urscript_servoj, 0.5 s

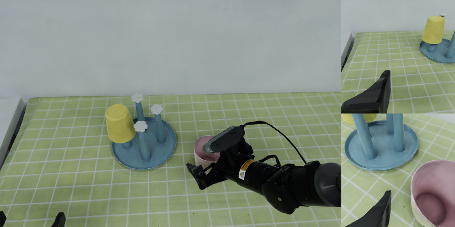R joints 36 106 -39 0 -26 0, 353 -48 60, 66 46 -60, 57 -82 0, 100. L joints -3 0 1 0 19 -4, 178 285 153, 95 -6 -30, -6 -100 2, 100. Camera 29 40 575, 67 0 -74, -2 -100 -2
servoj([0.6296, 1.8423, -0.6891, -0.0060, -0.4542, 0.0039]) # right
rq_move(0) # right
servoj([-0.0587, 0.0009, 0.0096, 0.0063, 0.3354, -0.0632]) # left
rq_move(0) # left

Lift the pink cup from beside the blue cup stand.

servoj([0.6303, 1.8664, -0.7076, -0.0066, -0.4629, 0.0032]) # right
rq_move(105) # right
